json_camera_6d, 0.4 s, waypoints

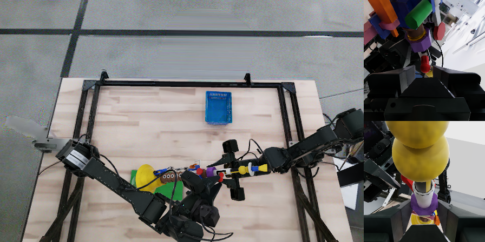R 92 162 801, -97 9 -22, -13 -97 19, 36. L 102 178 752, 74 -53 41, -26 -79 -55, 27. Camera 1045, 0 -42 -91
{"right": {"position": [0.092, 0.162, 0.801], "rotation": [0.194, -0.210, -0.958, -0.129, -0.974, 0.187], "gripper": 0.036}, "left": {"position": [0.102, 0.178, 0.752], "rotation": [-0.618, -0.300, 0.727, -0.260, -0.795, -0.549], "gripper": 0.027}}

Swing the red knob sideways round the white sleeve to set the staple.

{"right": {"position": [0.092, 0.162, 0.801], "rotation": [0.193, -0.210, -0.958, -0.129, -0.974, 0.187], "gripper": 0.031}, "left": {"position": [0.080, 0.194, 0.739], "rotation": [-0.617, -0.303, 0.726, -0.256, -0.796, -0.549], "gripper": 0.028}}
